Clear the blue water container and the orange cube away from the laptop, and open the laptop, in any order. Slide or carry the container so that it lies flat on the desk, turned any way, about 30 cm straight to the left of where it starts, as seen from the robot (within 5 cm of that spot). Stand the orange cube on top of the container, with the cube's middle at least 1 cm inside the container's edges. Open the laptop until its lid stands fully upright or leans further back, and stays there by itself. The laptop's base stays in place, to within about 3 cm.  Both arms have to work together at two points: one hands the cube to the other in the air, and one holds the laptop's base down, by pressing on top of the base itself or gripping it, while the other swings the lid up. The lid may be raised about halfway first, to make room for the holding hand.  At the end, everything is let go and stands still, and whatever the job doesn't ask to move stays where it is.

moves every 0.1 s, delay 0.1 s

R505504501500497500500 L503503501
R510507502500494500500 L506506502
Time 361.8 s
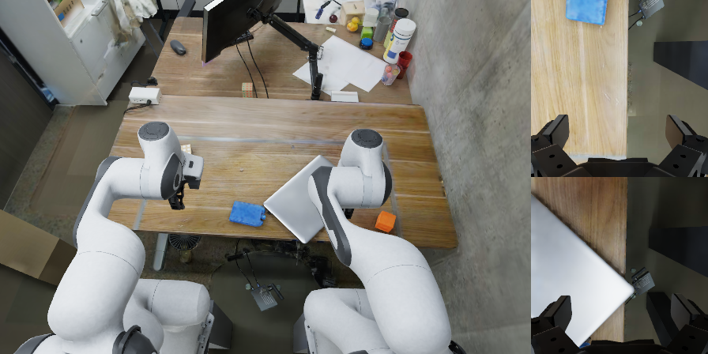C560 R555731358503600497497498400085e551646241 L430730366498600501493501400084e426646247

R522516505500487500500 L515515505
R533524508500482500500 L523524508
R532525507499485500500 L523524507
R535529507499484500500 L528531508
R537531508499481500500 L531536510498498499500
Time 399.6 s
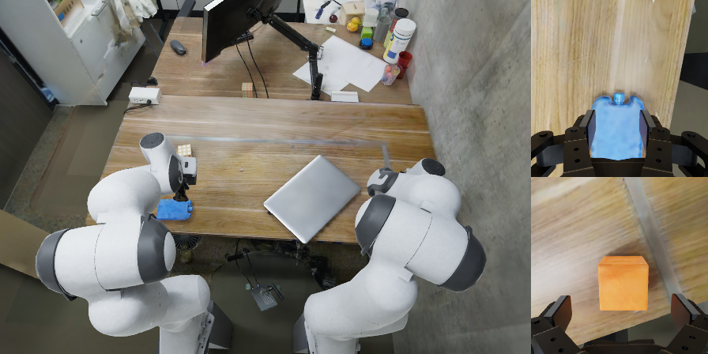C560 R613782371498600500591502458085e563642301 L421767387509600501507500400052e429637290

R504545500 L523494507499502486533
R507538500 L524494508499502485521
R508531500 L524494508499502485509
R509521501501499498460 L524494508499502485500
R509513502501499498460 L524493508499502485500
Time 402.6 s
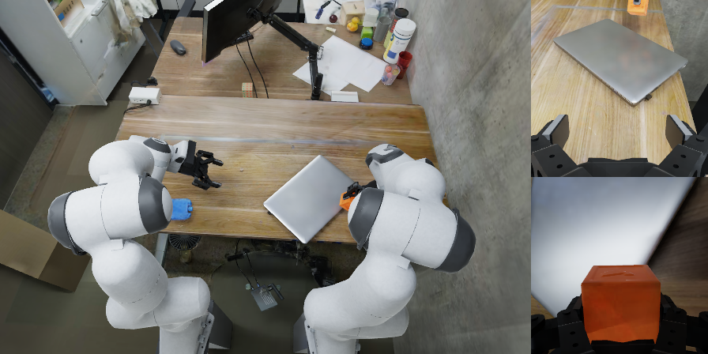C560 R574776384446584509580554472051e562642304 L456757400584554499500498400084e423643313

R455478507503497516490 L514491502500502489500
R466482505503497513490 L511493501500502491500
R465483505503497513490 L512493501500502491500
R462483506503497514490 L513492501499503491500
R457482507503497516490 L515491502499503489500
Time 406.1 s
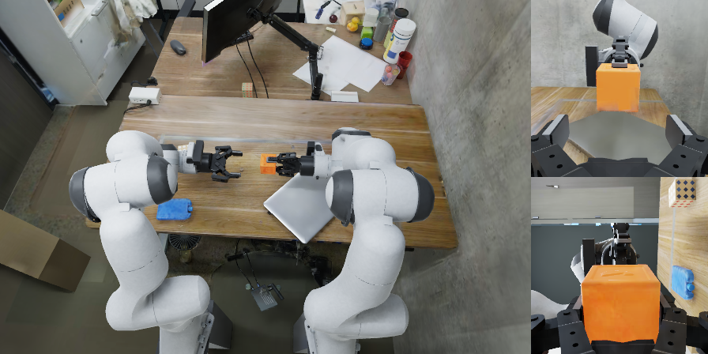C560 R497748407400502507502600500051e556654327 L475750408600503497497499400084e418656334

R493499497499498502490 L505493497500502497500
R495500497 L504495498
R496499497 L503495498
R496499496 L503496498
R496499496 L502498498
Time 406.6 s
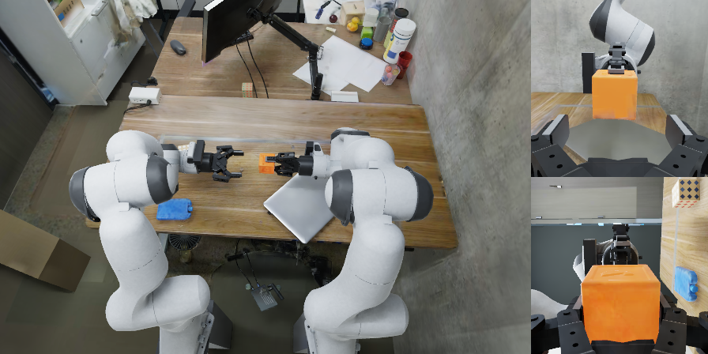C560 R496748407400501506501600500051e556655328 L476749407600501496496500400084e418656334

R496500497
R498501498
hold
hold
R502499501
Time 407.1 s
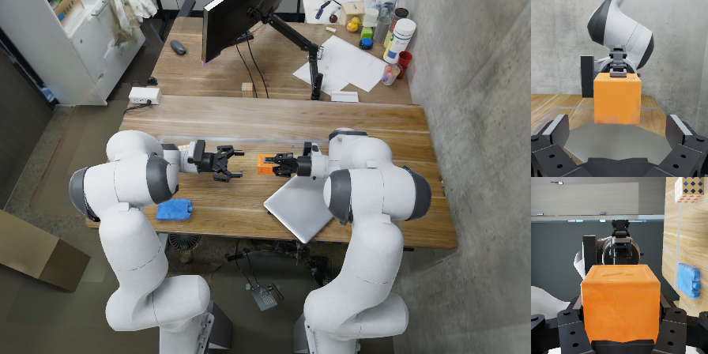C560 R495748406400500505500600500051e555655328 L476749407600500495495500400084e418656335

hold
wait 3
L506500499
L513500499
L527500499
L538501500
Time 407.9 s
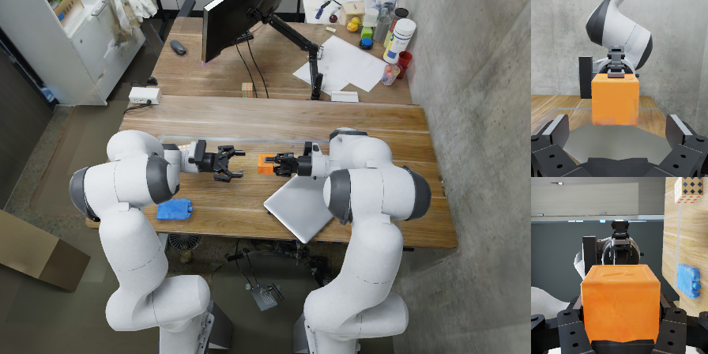C560 R495748406400500505500600499051e555655328 L479748407600499494494500400084e419656335

L543503500
L544504498
L538505497
L532505498499499502500
L522504498499498503500
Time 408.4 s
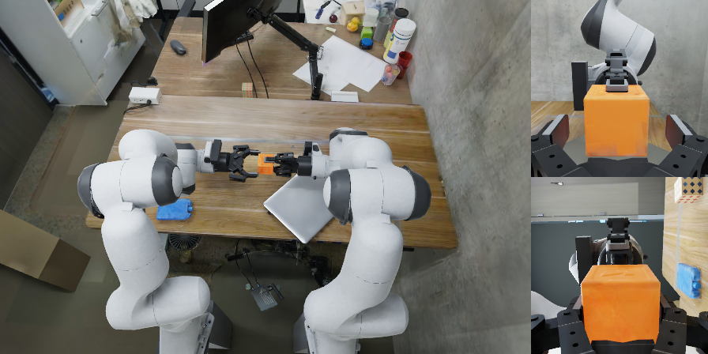C560 R495748406400500505500600499051e555655328 L493748406600498493493500400084e422656335

L514504499499498503500
L508504499499498502460
L505504499499498502460
L504504499499498502460
L504504499499498502460
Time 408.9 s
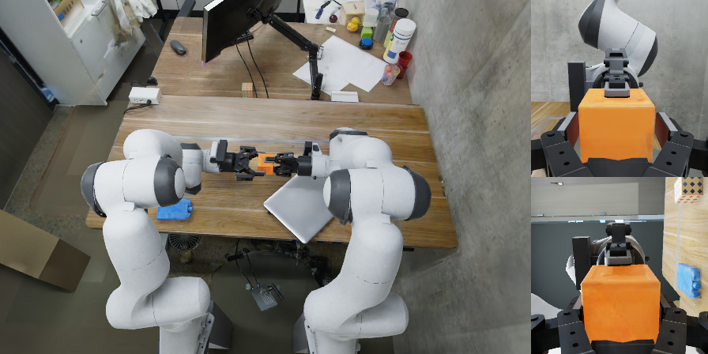C560 R495748406400500505500600499051e555655328 L496748406600499493493500400052e424656335

L504504498499498502460
L504504498499498502460
L504504498499498502460
L504504498499498502460
R499499499501499500534 L503503497
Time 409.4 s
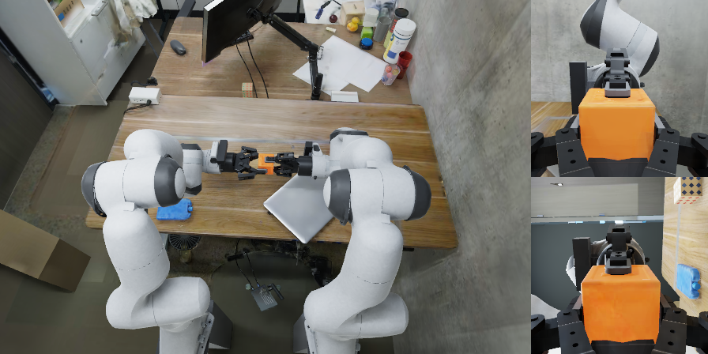C560 R496748407400500505500600499051e555655328 L497748407600498494494499400050e424656335

R499499498501499500534 L502503497
R501499498501499500534 L500503497500499503490
R504500498501499500525 L497501497
R520501498500501498512 L480497498501500504490
R535502498499501497500 L465495499501500505490
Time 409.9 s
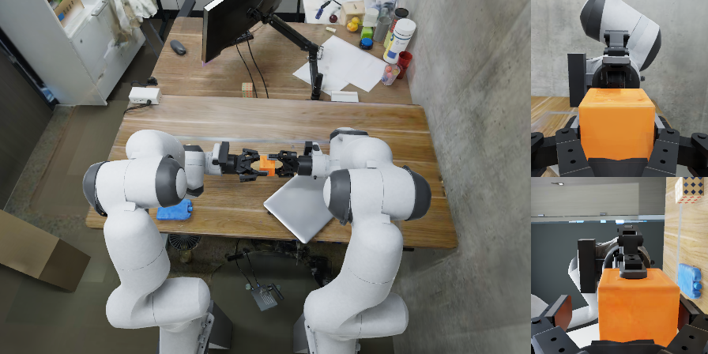C560 R496748407400500505500600499085e555655328 L497750406600501495495498400050e424656335

R535502498499501497500 L466494498501501505490
R542506493498503493500 L460495492501502510490
R544509489496505490500 L457497487500502514490
R537509486496504490500 L462496487500502513490
R536514482494507486500 L459496484499502517490
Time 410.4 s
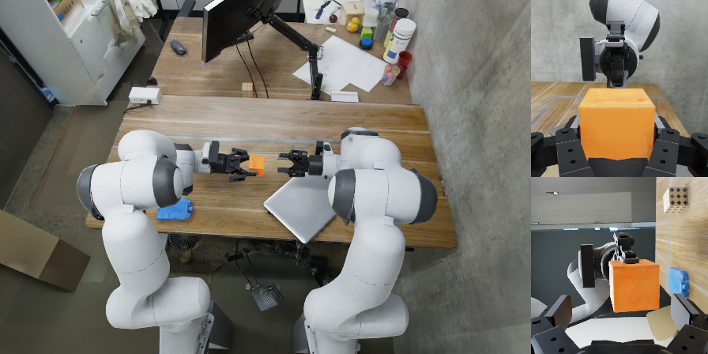C560 R508749408401506510505600497084e557653325 L485753407599512497497500400050e423653332

R536518478493509483500 L456499481499502520490
R529516479494508484500 L463499482499502518490
R531516476493508483500 L460499481499501519490
R534517475493509482500 L457501479499501521490
R530516478494507484500 L463500482498501517490
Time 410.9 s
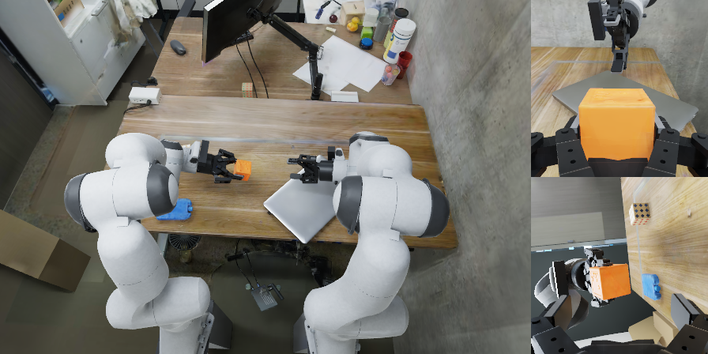C560 R518754404405524520522597487084e558647317 L472756404594534496496500400050e422648324

R532517476493508483500 L460500481498501518490
R534519476492509482500 L456502480498501520490
R529517478493508484500 L462501483499501518490
R530517477493508483500 L459501482499500519490
R532518475493509482500 L456502481499500521490
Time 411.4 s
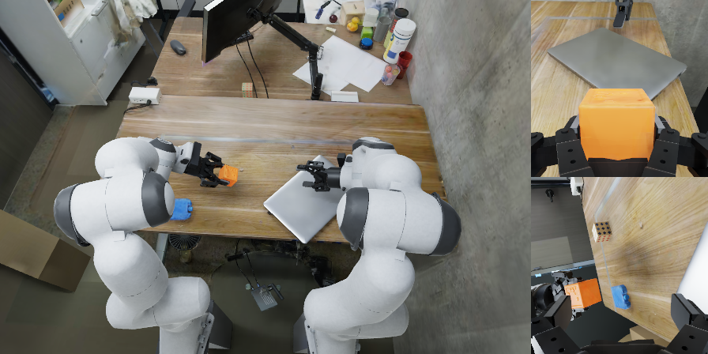C560 R528759399414542529536590476084e558643307 L459760400584554496496500400050e423644316

R528516478494507484500 L462501482499500518490
R530516476493507484500 L460500481499500519490
R532517476492508482500 L456502480499500521490
R528515479493507484500 L462501483498500518490
R529516478494508483500 L459501482499499519490
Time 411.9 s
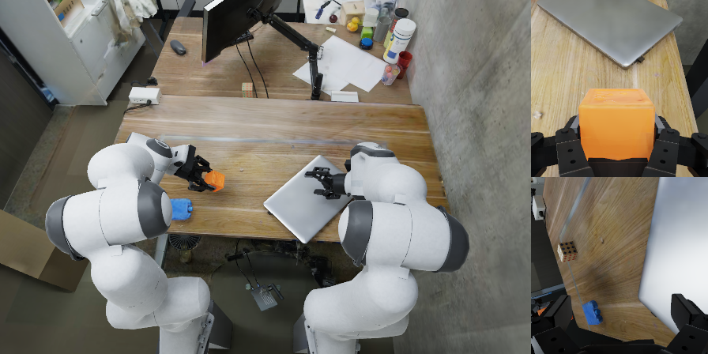C560 R538765395427560534548579463084e557640299 L445763396569572497495500400050e423641308

R532517476493509482500 L455502481499499521490
R527515478494507485500 L461501483499499518490
R528515477493507484500 L459501482499499519490
R531516477492508482500 L455502481499500521490
R526514480493507484500 L461501484499499518490
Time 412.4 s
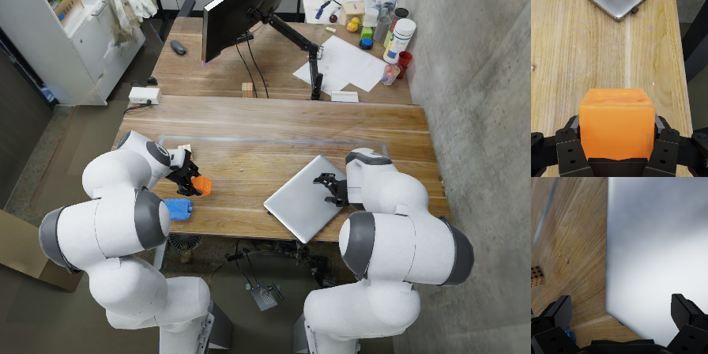C560 R549771390444574536556567450084e556639294 L432767392550586497495500400050e424640303

R527515479494507483500 L459501483499499519490
R529518478493508482500 L454502482500499521490
R525516480494506485500 L460501484500499518490
R520525481495504488500 L459502483500499519490
R517533483496503490500 L456503482500499521490
